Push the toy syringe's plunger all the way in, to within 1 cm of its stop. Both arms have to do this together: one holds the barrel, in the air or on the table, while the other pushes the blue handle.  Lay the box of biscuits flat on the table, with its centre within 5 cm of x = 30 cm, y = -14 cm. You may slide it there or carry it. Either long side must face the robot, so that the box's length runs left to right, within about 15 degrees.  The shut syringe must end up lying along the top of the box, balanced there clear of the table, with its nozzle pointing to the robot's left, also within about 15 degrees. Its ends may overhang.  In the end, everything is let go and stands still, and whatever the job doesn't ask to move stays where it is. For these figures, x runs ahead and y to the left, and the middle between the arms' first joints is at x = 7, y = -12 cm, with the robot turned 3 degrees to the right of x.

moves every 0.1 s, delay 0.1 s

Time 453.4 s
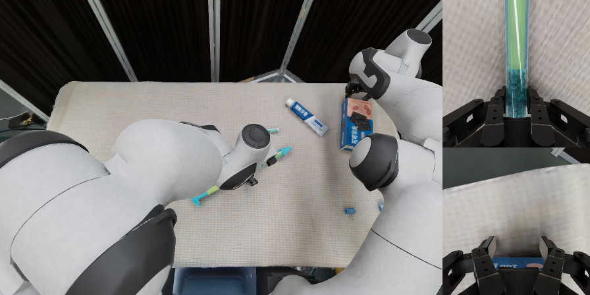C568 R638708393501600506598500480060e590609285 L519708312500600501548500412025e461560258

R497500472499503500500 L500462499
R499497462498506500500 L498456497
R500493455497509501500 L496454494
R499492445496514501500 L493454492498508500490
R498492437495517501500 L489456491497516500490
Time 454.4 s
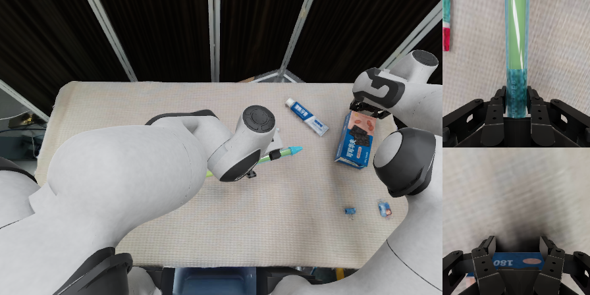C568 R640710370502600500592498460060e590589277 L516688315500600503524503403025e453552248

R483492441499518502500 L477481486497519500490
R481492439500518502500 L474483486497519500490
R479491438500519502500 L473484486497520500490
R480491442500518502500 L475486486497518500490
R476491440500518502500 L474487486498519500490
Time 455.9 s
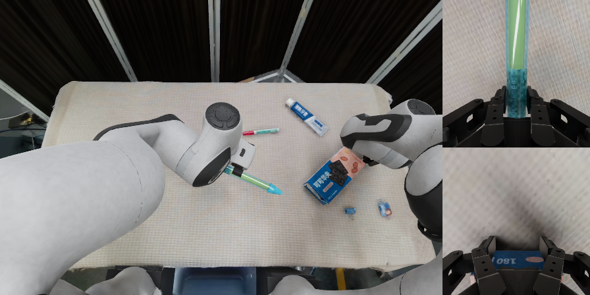C568 R621710328500600499565499424060e579563260 L497684312499600500455500411025e444547239

R464492452500515501500 L479492491499519499490
R461492452500515501500 L478492491499519498490
R459492452500515500500 L478492491500520498490
R463493455501514500500 L480493491500518498490
R460493454500514501500 L480493491500519498490
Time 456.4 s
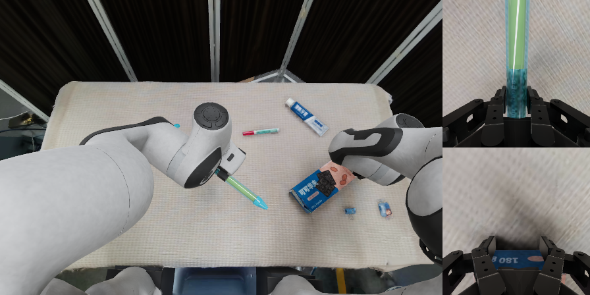C568 R609709317500600499556499417060e574558255 L491684311499600500435499424025e442547236

R458493454500515501500 L479493491500520498490
R462492457500514501500 L481493492500518498490
R459492457500514501500 L481493492500519498490
R457492457499513501500 L481493492500520498490
R461492460499513501500 L483493492500518498490
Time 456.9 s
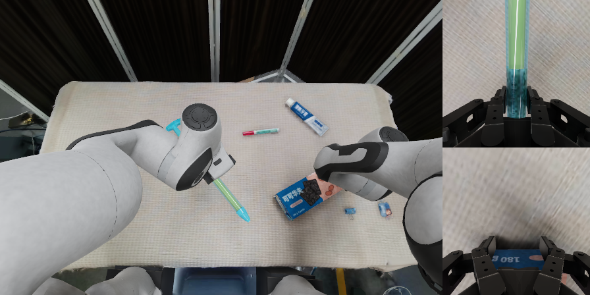C568 R597709307500600497547498412060e569554250 L485684311499600500419499441025e441546234

R459492459498512501500 L482493492500519498490
R458493458498512501500 L482493491500520498490
R462494460498511500500 L484493492500518498490
R459494460497512500500 L484493492500519498490
R458493460497512500500 L484493492500520498490
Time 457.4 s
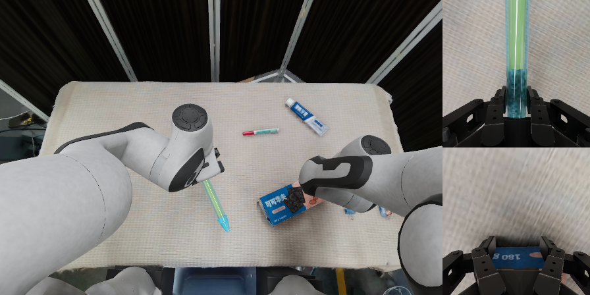C568 R583708299498600494539495408060e564551245 L481684310498600500408498462025e439545232

R462493463497511500500 L485494492500519498490
R460493462496510499500 L484494492500519498490
R457493461496510499500 L484494491500520498490
R460493463496510499500 L486494492500518498490
R457493462496510499500 L486494492500519498490
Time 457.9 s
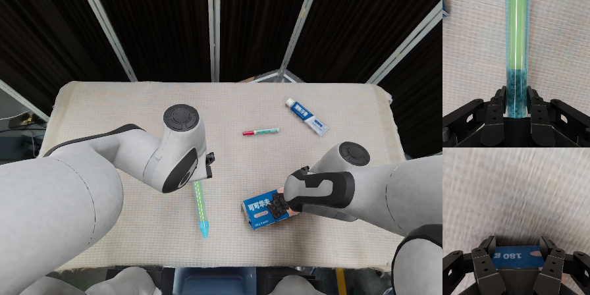C568 R569708293499600491532492406060e560549241 L476684310498600499401498485025e438545231

R456493461496511498500 L487494492500521498490
R462494463496510498500 L488494492500519498490
R460494462496510497500 L488494492500519498490
R459494462496511497500 L488494491500520498490
R464494464496511497500 L490494491501519498490
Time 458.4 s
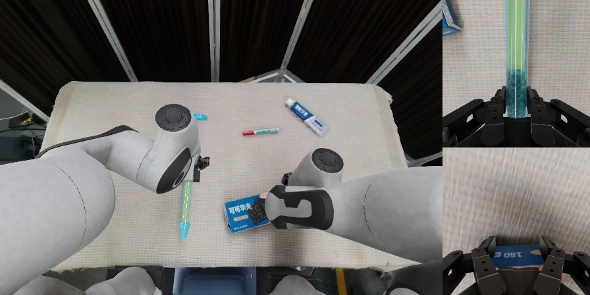C568 R554707286500599489524489404060e555547237 L473684310498600499400498508025e437545230

R463495464497511496500 L491494491501520498490
R462495464498513496500 L491494491501521498490
R467495466498512496500 L492494491500519499490
R470495468498512496500 L493494492500518499490
R475496470499512496500 L494494492500517499490
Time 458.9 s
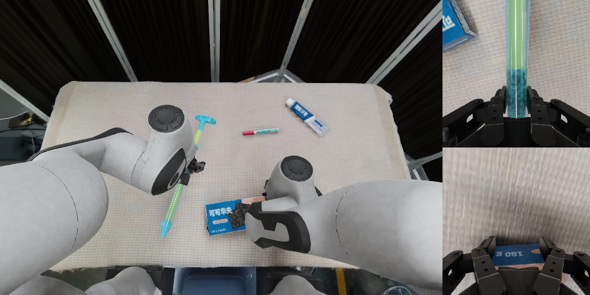C568 R539707281503599488516488402060e551547234 L470684309499600499405499530025e436545229

R479496472499512496500 L494494492500516499490
R484496474499511497500 L495494492500514499490
R489497476499510497500 L495494491500511499490
R494497478499509497500 L495494491500511499490
R496497479499509497500 L496494491500511499490
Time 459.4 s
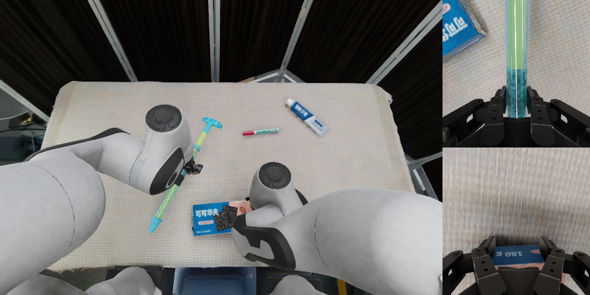C568 R530707278505599488510488401060e548546232 L470684309499600499410499543025e435544229

R498497480499508498500 L496494492500512499490
R498497480499508498500 L496494492500512499490
R498497480499508498500 L496494492500511499490
R498497481499508497500 L496494491500511499490
R501497482499507498500 L496494491501508499490
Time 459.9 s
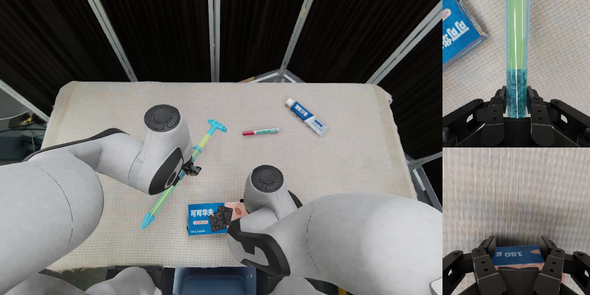C568 R526707276505599489506488401060e547546232 L469684309499600499416500554025e435544229

R504497483498507498500 L497494491501506499490
R506497485498506498500 L497494492501504499490
R507497485498506498500 L497494492501503499490
R507497485498506498500 L497495493
R507497485498506498500 L497495493
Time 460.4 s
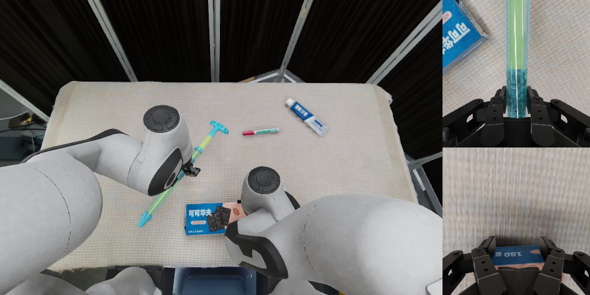C568 R525707276505599489505488401060e547546231 L469684309499600500417500556025e434544228

R507497485498506498500 L497495493
R507497485498506498500 L497495493
R507497485498505498500 L497495493
R507497487499504498500 L497495493
R506497490 L498496495
R505497492 L499497497
R505498493 L500498499
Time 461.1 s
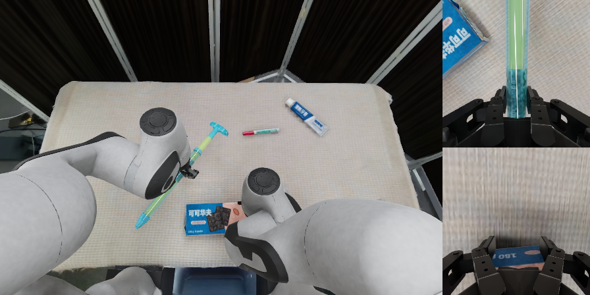C568 R526706273506599487502487401060e547546230 L468682307500600500418500558025e433544226

R505499493
R505499493
R504499494
R504499494
R504499494
R504499494
R504499494
R504499495
R503499496
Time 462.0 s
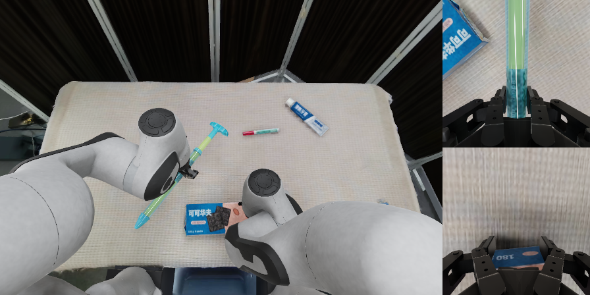C568 R527706272507599487501487401060e547546229 L468682307500600501419500558025e433544225

R502499498
hold
hold
hold
hold
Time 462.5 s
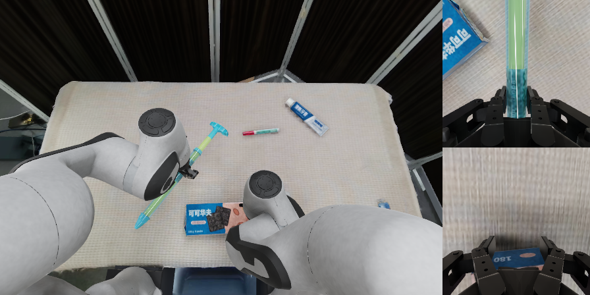C568 R527706272507599487501487401060e548545227 L468682307500600501419500558025e433544225

R509489504 L506501493499504500490
R518477507 L512502486499507500490
R525469511 L516502481499509500490
R533464517 L521502475499513501490
R538463520 L522501472500516501490
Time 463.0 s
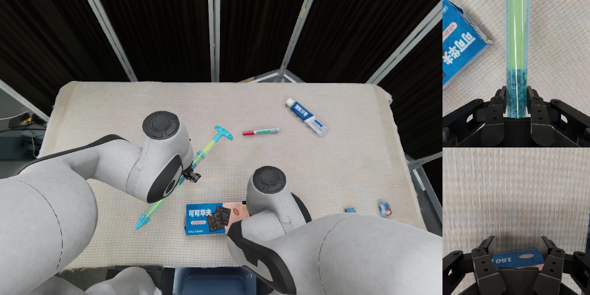C568 R531700273507599486499486401060e550545220 L472683304500600499424500564025e433544224

R539466519 L522500472501517500490
R542470520502498502500 L521499472501517500490
R544473522503497502500 L521499472501518499490
R544477523503496501500 L520499473501517499490
R546479525503496501500 L521499473501518499490
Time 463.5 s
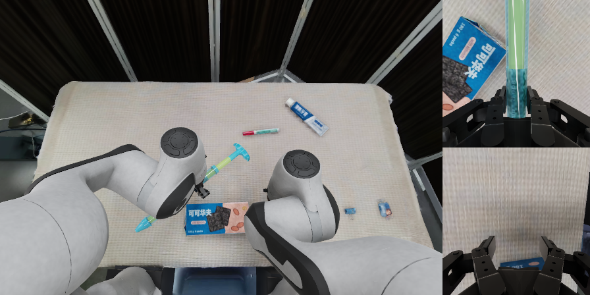C568 R544689280504599488497488401060e554544206 L480684294499600498440501580025e433544222

R547480526503496501500 L521500473502518500490e489500494
R546481527503496501500 L521500474502517500490e489500496
R548482527503496500500 L521500474502518500490
R549482527503496500500 L520501476502519499490
R548483526503496500500 L518501478502518499490
